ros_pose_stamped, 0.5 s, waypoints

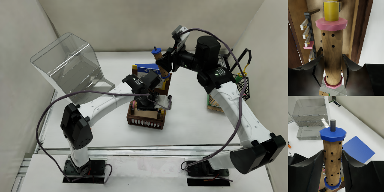R 377 -59 391, 56 81 -19, 82 -57 -7, 34. L 276 0 157, 8 -32 -94, -98 14 -13, 32. Camera -80 2 882, 50 1 -87, 1 -100 -1
right_pose: {position: {x: 0.3769, y: -0.0588, z: 0.3914}, orientation: {x: -0.693, y: -0.335, z: -0.554, w: 0.317}}
right_gripper: {position: 0.0336}
left_pose: {position: {x: 0.2763, y: 0.0003, z: 0.1570}, orientation: {x: 0.636, y: -0.753, z: 0.151, w: 0.074}}
left_gripper: {position: 0.0318}

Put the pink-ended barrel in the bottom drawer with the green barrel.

right_pose: {position: {x: 0.3769, y: -0.0588, z: 0.3914}, orientation: {x: -0.692, y: -0.336, z: -0.553, w: 0.319}}
right_gripper: {position: 0.0000}
left_pose: {position: {x: 0.2827, y: -0.0018, z: 0.1602}, orientation: {x: 0.631, y: -0.755, z: 0.165, w: 0.066}}
left_gripper: {position: 0.0000}
